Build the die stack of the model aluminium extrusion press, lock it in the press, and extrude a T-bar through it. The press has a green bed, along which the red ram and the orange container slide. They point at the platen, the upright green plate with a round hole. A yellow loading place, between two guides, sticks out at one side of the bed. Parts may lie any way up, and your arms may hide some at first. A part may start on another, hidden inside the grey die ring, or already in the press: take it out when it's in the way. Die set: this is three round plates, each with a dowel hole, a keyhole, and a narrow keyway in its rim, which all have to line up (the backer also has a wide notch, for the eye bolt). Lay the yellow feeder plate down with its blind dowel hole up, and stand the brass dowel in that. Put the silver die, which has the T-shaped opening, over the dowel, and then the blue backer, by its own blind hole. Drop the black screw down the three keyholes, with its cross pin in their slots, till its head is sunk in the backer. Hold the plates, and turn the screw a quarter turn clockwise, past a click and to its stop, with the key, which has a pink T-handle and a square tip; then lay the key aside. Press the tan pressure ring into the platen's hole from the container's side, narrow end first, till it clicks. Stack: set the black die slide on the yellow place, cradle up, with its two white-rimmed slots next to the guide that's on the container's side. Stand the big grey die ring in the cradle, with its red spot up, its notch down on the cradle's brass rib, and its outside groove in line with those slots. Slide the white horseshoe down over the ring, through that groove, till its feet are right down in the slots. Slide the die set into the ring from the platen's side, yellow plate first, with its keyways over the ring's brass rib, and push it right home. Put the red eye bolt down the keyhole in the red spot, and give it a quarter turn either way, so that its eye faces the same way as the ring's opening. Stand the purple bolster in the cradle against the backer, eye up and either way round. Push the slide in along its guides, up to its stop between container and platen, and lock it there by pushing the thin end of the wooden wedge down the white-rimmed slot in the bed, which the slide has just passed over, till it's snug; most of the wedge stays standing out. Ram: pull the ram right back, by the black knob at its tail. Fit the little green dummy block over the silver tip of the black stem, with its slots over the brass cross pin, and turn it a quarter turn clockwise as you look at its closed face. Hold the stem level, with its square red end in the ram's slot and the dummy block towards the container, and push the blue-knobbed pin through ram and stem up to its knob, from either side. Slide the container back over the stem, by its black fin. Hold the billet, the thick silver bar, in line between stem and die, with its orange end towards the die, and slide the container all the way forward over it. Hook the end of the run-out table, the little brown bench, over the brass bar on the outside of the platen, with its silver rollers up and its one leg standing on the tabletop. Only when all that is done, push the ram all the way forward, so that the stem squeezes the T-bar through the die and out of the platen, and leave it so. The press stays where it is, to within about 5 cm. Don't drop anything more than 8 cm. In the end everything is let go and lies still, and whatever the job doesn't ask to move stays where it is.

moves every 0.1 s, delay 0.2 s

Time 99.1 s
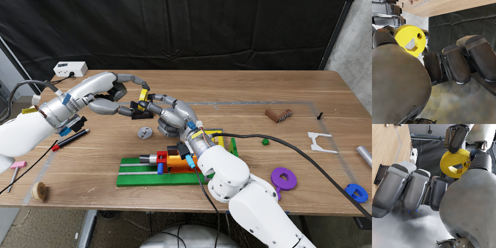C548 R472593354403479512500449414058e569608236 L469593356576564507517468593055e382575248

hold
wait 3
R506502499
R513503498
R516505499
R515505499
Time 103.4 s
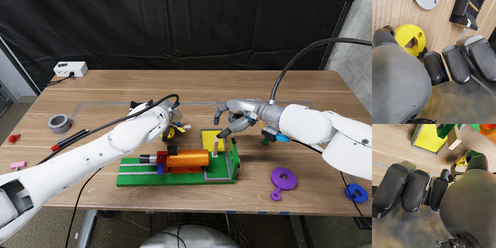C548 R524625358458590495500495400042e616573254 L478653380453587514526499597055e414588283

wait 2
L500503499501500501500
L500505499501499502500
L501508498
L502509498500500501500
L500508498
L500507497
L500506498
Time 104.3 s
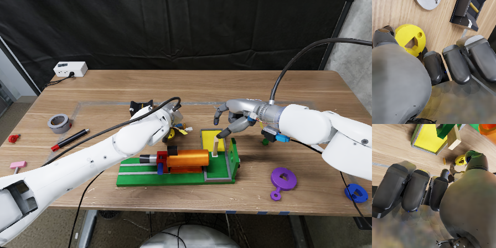C548 R524625358458590496500495400042e616573254 L478655381451586514525498597055e415589283

L500505499
L500500500
hold
hold
hold
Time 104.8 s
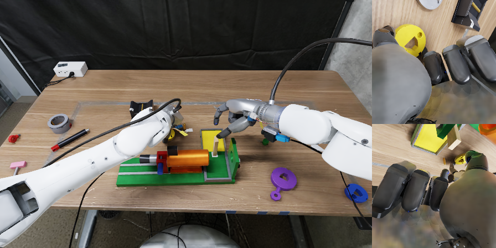C548 R524625358458590496500495400042e616573254 L478656381451586515525498597055e415589283

L500501499
L500502498501500500500
L500503498
L501504497
L500500500
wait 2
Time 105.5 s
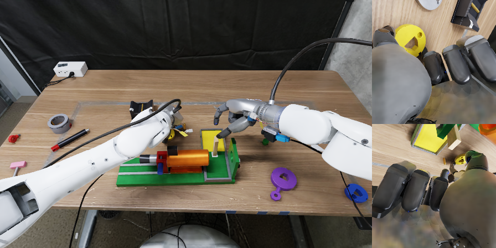C548 R524625358458590496500495400042e616573254 L478656381451586515525497597055e415589283

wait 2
L500501499
L499501497
L499502497
L500503498
L500504499
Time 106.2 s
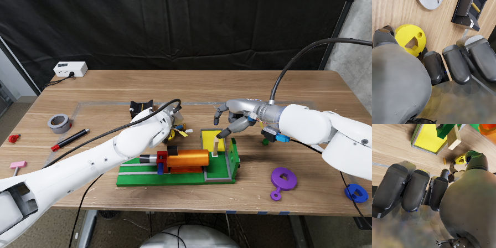C548 R524625358458590496500495400042e615573254 L478656380451586515525497597055e415589282

L500500500
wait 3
R499510499
R499518498
R497519496
R496516496
R496513497
R496512497
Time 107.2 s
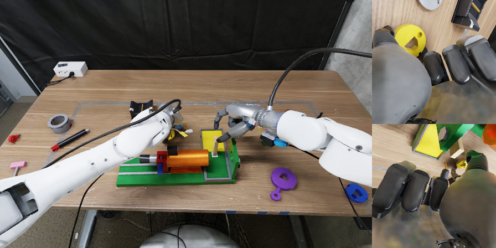C548 R524631357458591496500496400041e615575254 L478656380451586515525497597055e415589282

R496510497
R497507498
R497506499
R497507499
R497508499
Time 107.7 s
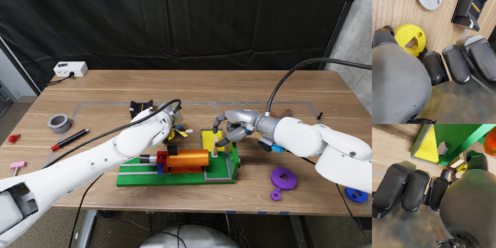C548 R523635357458591496500495400041e614576253 L478656380451586515525497597055e415589282

R497507498
R497504498499499501471
R497502499499499501471
R497501500500500500492
R497500500500500500494
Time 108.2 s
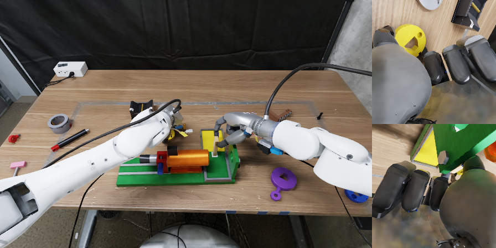C548 R523638357458591495500495400021e613577253 L478656380451586515525497597055e415589282

R498500500500500501494
R498500500500500501494
R498501500500500501504
R498501500
R498500500
